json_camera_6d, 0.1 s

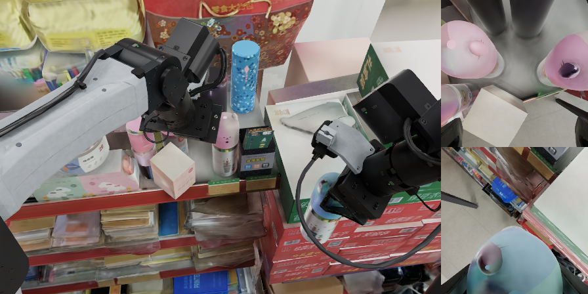R 185 72 544, -32 35 88, 62 -62 48, 59. L -63 -37 636, 5 19 98, 98 17 -9, 85. Camera 670, 0 -61 -79
{"right": {"position": [0.185, 0.072, 0.544], "rotation": [-0.713, -0.701, 0.018, 0.621, -0.620, 0.479], "gripper": 0.059}, "left": {"position": [-0.063, -0.037, 0.636], "rotation": [0.182, -0.967, 0.178, 0.982, 0.169, -0.087], "gripper": 0.085}}

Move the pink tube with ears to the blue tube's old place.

{"right": {"position": [0.185, 0.072, 0.544], "rotation": [-0.713, -0.701, 0.018, 0.621, -0.620, 0.479], "gripper": 0.048}, "left": {"position": [-0.044, -0.046, 0.625], "rotation": [0.498, -0.861, 0.105, 0.832, 0.440, -0.338], "gripper": 0.085}}
